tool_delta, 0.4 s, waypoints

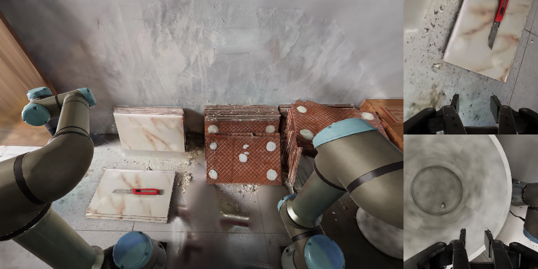R 728 567 301, -28 96 -7, -90 -29 -32, 30. L -615 712 522, 8 96 -28, 26 -29 -92, 49. Camera 930, -2 74 67, 100 3 0

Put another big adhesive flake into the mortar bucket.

R426632578510500508501 L500500500500500500499
